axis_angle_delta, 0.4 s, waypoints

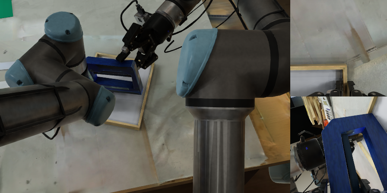R 572 -17 133, -73 64 -23, -7 -41 -91, 54. L 520 114 25, 0 1 -100, 25 97 0, 13. Camera 5 -12 872, 53 -6 -84, -4 -100 5

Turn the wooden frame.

right position: -0.1 0.2 0.1; rotation: 0.90 -0.44 0.00 2.8; gripper: 1.4
left position: 0.0 0.0 0.0; rotation: 0.08 -0.11 -0.99 0.1; gripper: 1.3
